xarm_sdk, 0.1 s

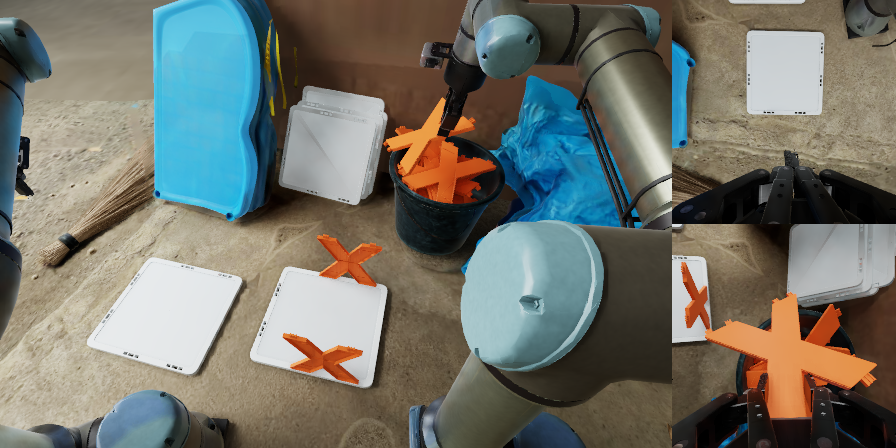R 575 -195 414, 22 4 -98, 95 -23 20, 41. L 349 624 389, 0 0 -100, -98 19 0, 0. Camera -126 4 853, 67 4 -74, 6 -100 0
right.set_servo_cartesian([574.7, -194.6, 414.2, 168.4, -5.2, 77.5])
right.set_gripper_position(398)
left.set_servo_cartesian([348.9, 623.5, 388.9, 180.0, -0.2, -101.1])
left.set_gripper_position(2)

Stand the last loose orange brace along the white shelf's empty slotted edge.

right.set_servo_cartesian([547.8, -153.0, 449.2, 163.9, 4.9, 74.0])
right.set_gripper_position(256)
left.set_servo_cartesian([348.8, 623.7, 389.0, 180.0, -0.2, -101.2])
left.set_gripper_position(0)
